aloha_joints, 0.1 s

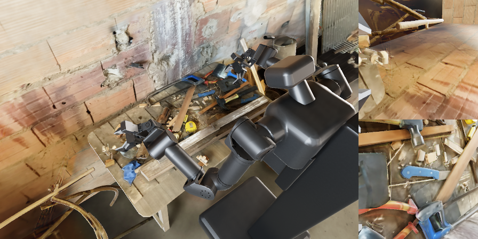R joints -35 -38 32 -76 0 21 70, 540 -223 66, 18 62 -76, 97 -24 3, 107. L joints -4 18 26 -113 58 37 67, 452 575 177, 47 73 -50, 88 -40 25, 74. Camera -222 693 1175, 49 -35 -80, -57 -82 0
[-0.065, 0.307, 0.459, -1.967, 1.021, 0.653, 1.172, 0.69, -0.607, -0.666, 0.566, -1.320, -0.005, 0.370, 1.225, 1.00]

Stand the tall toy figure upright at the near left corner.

[-0.066, 0.302, 0.458, -1.965, 1.019, 0.653, 1.170, 0.70, -0.607, -0.666, 0.566, -1.320, -0.005, 0.370, 1.225, 1.00]
